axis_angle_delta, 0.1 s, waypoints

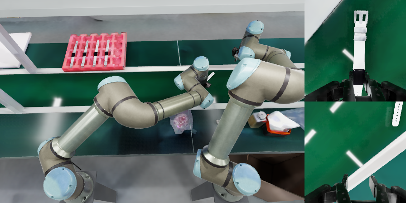R 719 -580 123, 17 -17 -97, 70 72 0, 45. L 599 -328 41, 25 -24 -94, 70 72 0, 23. Camera -99 -4 1026, 51 0 -86, -2 -100 -1

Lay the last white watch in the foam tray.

right position: 0.0 0.0 0.0; rotation: 0.50 0.46 0.73 0.6; gripper: 4.5
left position: 0.0 0.0 1.6; rotation: 0.56 0.16 0.81 0.7; gripper: 0.0
